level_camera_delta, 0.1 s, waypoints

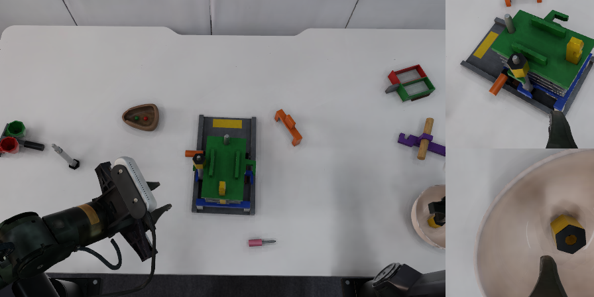R 495 773 164, 0 100 0, 100 0 -3, 45. L -112 607 159, 56 69 46, 51 15 -85, 36. Camera 858, 0 92 38, 100 0 0

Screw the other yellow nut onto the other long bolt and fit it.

R500500500500500500500 L496495494497490481499
